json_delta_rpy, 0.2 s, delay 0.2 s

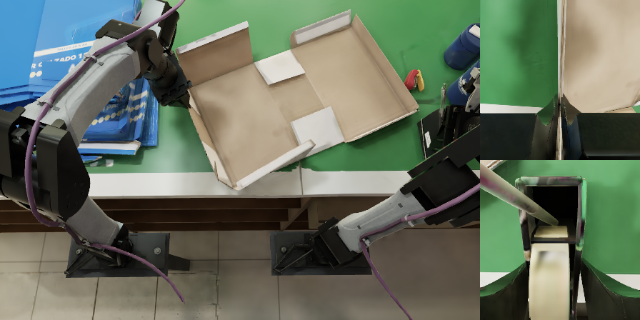R 236 -529 55, 43 6 -90, -5 -99 -10, 49. L 323 78 109, 22 -17 -96, 38 -89 24, 2. Camera -50 -43 796, 32 0 -95, -1 -100 0

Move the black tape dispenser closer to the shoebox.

{"right": {"position": {"x": -0.5, "y": 5.2, "z": 26.4}, "rotation": {"roll": -2.6, "pitch": -2.2, "yaw": -6.3}, "grip": 0.09}, "left": {"position": {"x": 0.0, "y": 0.0, "z": -0.6}, "grip": 0.00}}
